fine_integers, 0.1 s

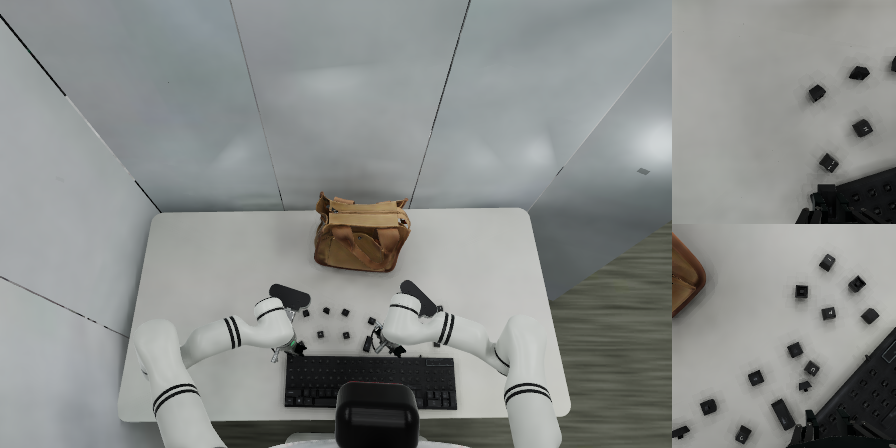R 288 -61 79, 2 -1 -100, -71 -70 -1, 25. L 276 187 54, -1 -1 -100, -30 -95 1, 14. Camera 67 53 1246, 43 2 -90, 2 -100 -1
28813,-6134,7927,-28993,12070,-301,2497,27599,18665,5381,30933,-4829,-89,1448

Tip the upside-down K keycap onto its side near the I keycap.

29914,-9086,8224,-29440,10123,-1947,2620,26216,18717,5601,30260,-8317,2,0
